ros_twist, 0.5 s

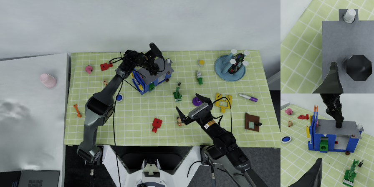R 215 -173 236, 80 46 -40, 53 -85 8, 100. L 446 -29 164, 27 -43 -86, -85 -53 0, 60. Camera -4 -1 999, 33 5 -94, 0 -100 -6

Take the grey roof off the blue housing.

right_twist: {linear: {x: 0.000, y: 0.000, z: 0.000}, angular: {x: 0.00, y: 0.00, z: 0.00}}
right_gripper: {position: 0.100}
left_twist: {linear: {x: 0.000, y: -0.002, z: -0.005}, angular: {x: 0.00, y: 0.00, z: 0.00}}
left_gripper: {position: 0.060}
